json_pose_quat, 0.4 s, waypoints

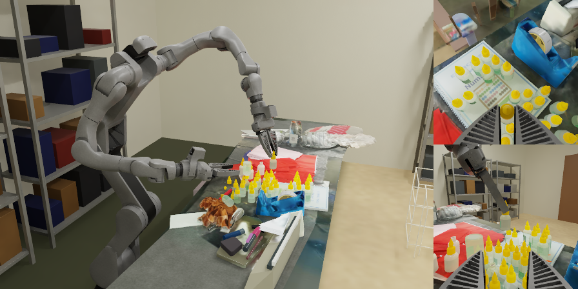R 493 -126 148, 72 67 -16, 68 -73 0, 60. L 631 14 187, 40 -30 -87, -62 -79 -1, 19. Camera 979 -1666 850, -32 88 -34, 94 34 0
{"right": {"position": [0.493, -0.126, 0.148], "rotation": [0.237, -0.708, -0.278, -0.604], "gripper": 0.060}, "left": {"position": [0.631, 0.014, 0.187], "rotation": [0.081, 0.913, -0.315, 0.246], "gripper": 0.019}}

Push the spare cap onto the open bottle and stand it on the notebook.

{"right": {"position": [0.493, -0.128, 0.147], "rotation": [0.233, -0.713, -0.279, -0.600], "gripper": 0.062}, "left": {"position": [0.672, 0.056, 0.175], "rotation": [0.066, 0.933, -0.250, 0.251], "gripper": 0.000}}
